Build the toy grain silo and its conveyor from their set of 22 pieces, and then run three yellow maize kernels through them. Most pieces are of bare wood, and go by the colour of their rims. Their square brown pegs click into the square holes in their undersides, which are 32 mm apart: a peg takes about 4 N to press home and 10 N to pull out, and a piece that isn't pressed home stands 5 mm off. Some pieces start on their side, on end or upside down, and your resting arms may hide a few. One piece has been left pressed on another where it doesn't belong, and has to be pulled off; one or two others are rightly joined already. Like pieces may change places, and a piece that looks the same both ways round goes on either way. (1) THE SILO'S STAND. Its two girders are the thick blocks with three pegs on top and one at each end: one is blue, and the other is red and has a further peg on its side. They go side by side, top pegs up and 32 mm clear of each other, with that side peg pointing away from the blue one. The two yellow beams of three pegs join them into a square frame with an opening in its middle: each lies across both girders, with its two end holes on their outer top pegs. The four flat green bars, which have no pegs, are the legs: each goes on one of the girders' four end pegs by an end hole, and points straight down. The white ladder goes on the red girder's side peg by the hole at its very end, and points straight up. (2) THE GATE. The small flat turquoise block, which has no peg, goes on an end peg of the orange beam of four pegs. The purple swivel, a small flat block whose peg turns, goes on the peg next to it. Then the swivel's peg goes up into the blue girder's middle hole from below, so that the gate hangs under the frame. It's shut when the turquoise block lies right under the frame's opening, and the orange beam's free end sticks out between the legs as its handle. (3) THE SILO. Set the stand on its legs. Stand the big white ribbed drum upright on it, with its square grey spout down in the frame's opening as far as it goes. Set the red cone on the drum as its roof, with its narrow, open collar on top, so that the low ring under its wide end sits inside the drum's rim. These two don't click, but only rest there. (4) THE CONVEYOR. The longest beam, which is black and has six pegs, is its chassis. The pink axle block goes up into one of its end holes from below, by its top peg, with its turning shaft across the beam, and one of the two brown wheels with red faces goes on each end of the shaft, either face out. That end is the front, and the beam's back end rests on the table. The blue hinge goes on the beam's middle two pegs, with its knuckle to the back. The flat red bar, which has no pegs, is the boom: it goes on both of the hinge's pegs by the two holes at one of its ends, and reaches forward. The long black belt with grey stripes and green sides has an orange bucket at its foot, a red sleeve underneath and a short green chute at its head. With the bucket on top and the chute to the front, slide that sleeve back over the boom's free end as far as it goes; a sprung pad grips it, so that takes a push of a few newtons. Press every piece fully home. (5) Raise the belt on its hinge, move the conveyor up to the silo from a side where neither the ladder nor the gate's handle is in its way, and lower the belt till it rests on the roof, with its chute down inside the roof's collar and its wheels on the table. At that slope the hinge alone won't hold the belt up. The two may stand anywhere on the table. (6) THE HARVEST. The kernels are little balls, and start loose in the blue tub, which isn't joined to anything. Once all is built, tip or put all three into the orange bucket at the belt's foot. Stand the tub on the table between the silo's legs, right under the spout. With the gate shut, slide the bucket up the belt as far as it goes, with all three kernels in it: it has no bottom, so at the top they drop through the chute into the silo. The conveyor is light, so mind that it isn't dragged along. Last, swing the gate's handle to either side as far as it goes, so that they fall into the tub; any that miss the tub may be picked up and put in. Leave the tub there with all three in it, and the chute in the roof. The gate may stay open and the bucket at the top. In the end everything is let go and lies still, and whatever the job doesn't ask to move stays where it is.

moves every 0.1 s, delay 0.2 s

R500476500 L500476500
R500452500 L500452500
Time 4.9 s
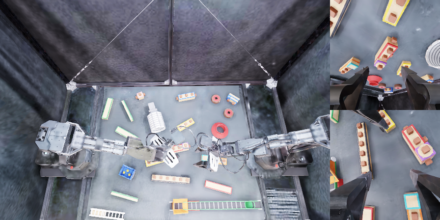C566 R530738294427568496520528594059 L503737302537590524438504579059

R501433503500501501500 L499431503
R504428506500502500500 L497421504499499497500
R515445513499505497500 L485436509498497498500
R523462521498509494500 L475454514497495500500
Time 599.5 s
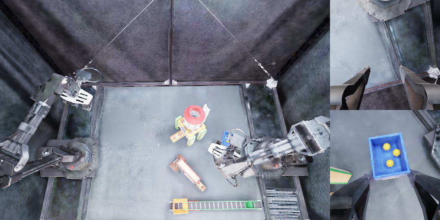C566 R569740309529572564588505453052 L404706344501600498406501534055

R512529503502502493490
R512528503502501493490
R512524503502501493490
R512521503502500494490
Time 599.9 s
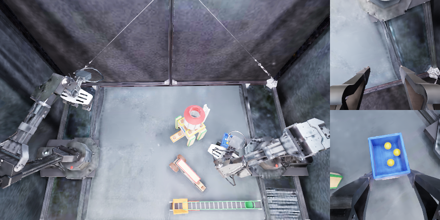C566 R571747309531572562587505451052 L404706344501600498406501534055

R512519504503500493490
R512517504503501493490
R512516503502501494490
R512515503502501494490
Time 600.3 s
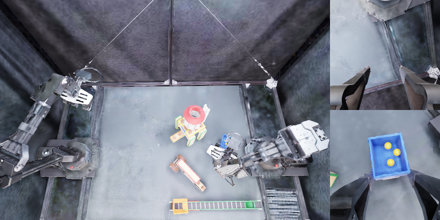C566 R571753309531572562587505451052 L404706344501600498406501534055

R513515504503501494490
R513513504503501493490
R513510504503500493490
R513508504502500493490
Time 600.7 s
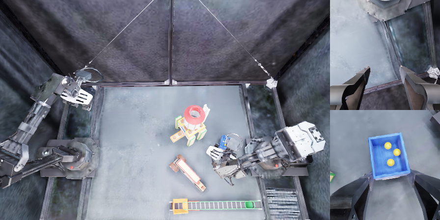C566 R570756309531572562587505451052 L404706344501600498406501534055

R513507504502500494490
R513506504502501493490
R513506504503501493490
R510505503502501495490
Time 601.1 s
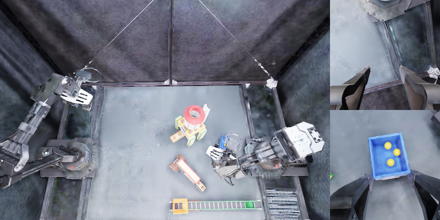C566 R571757309531572562587504451052 L404706344501600498406501534055

R507503502501500497490
R503501501
hold
hold
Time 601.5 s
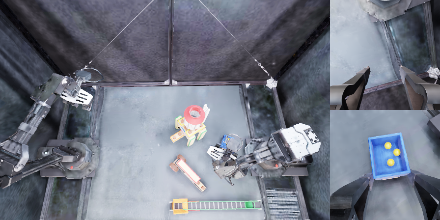C566 R573758310535569563587501451052 L404706344501600498406501534055

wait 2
R501500500500500500514
R501500500500500500508
R497499499500500501507
R494499498500500502500
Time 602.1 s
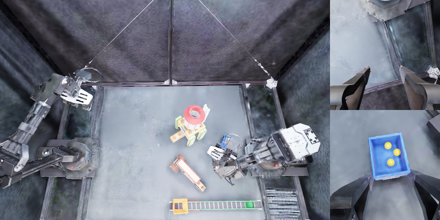C566 R574758310535569564587501451054 L404706344501600498406501534055

R489487488
R483475477
R479474469496493500500
R479478467492485498500
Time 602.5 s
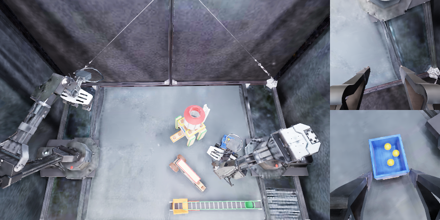C566 R573756309536568564586501449058 L404706344501600498406501534055

R483487471491481496500
R486493475491480495500
R486496476490480496500
R484495474489479497500
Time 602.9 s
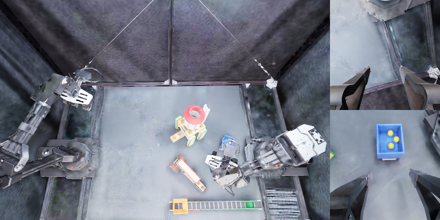C566 R568750300530571564593493464058 L404706344501600498406501534055

R482495474489479498500
R481495473489479498500
R482495474489480497500
R482494473489479497500
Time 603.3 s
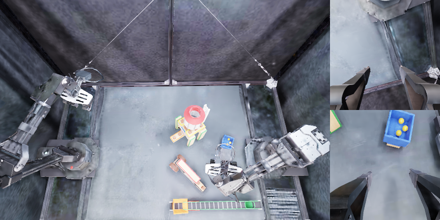C566 R565749293520576562598483489058 L404706344501600498406501534055

R482494472489479498500
R482493472489479498500
R482494472488479498500
R482494472488480498500
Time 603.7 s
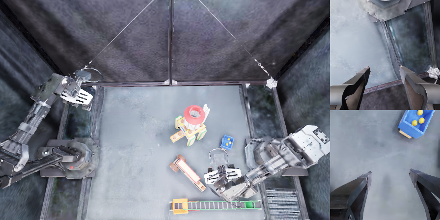C566 R562748285511581557596476515058 L404706344501600498406501534055

R482493471488480498500
R481492471489479498500
R482492471489479498500
R482492470488479498500
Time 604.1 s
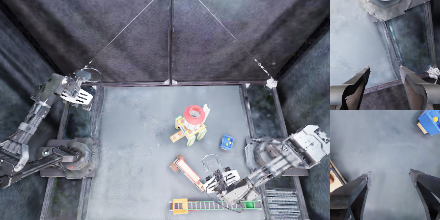C566 R558747278504587549587473541058 L404706344501600498406501534055

R482492470488479498500
R482492471488480498500
R482492470488480498500
R482493470488479498500
